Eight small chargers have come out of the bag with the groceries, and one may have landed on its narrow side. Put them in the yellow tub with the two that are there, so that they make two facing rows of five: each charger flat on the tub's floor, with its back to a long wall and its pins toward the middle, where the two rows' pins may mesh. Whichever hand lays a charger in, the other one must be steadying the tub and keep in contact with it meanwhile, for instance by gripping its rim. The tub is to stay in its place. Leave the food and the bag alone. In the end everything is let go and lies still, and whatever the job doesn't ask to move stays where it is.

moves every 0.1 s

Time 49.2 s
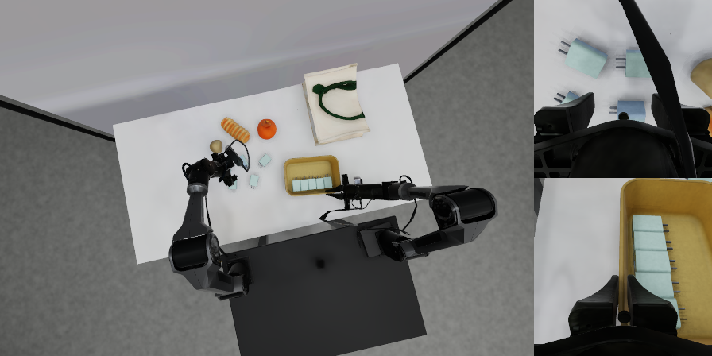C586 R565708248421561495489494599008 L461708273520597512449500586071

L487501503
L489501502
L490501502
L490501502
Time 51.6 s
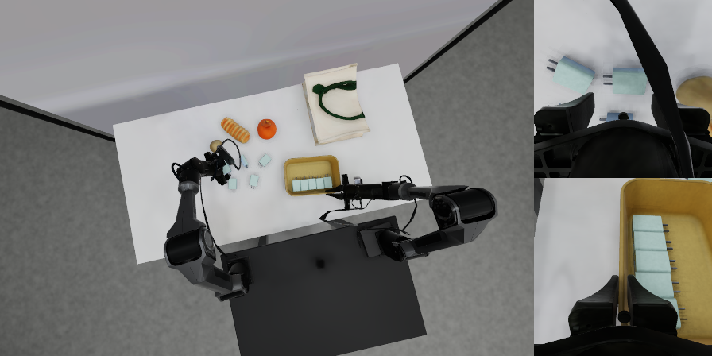C586 R565708248421561495489494599008 L454711273522597511448502585071

L494515504
L494512506
L495511507503499502500
L496508507503499502500
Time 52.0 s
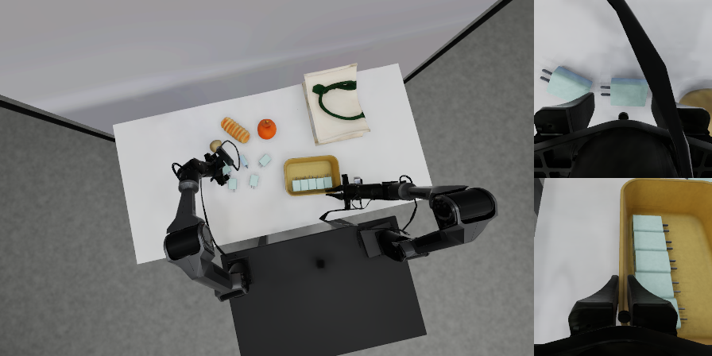C586 R565708248421561495489494599008 L453715273522597511447502585071

L497508506
L498509504
L499508503
L499508503
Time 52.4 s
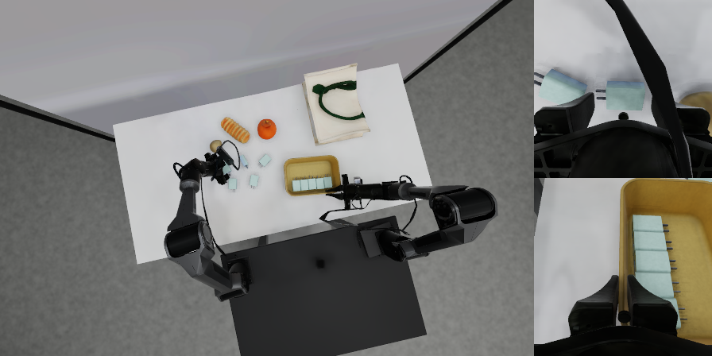C586 R565708248421561495489494599008 L453717274522597513447501585071

L499507502
L499506502
L499504502
L499503501
